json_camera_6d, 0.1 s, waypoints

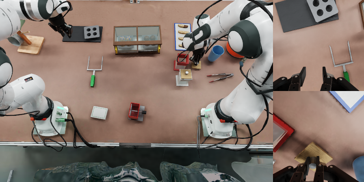R 429 -200 1144, 22 58 78, 78 -59 21, 18. L -428 -340 981, 0 35 94, 97 24 -10, 41. Camera 1034, -1 -36 -93
{"right": {"position": [0.429, -0.200, 1.144], "rotation": [-0.585, -0.566, 0.581, 0.781, -0.587, 0.214], "gripper": 0.018}, "left": {"position": [-0.428, -0.340, 0.981], "rotation": [0.262, -0.903, 0.342, 0.965, 0.244, -0.095], "gripper": 0.041}}

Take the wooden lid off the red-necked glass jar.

{"right": {"position": [0.429, -0.197, 1.142], "rotation": [-0.577, -0.567, 0.587, 0.786, -0.581, 0.212], "gripper": 0.000}, "left": {"position": [-0.429, -0.340, 0.980], "rotation": [0.255, -0.909, 0.330, 0.967, 0.237, -0.096], "gripper": 0.040}}
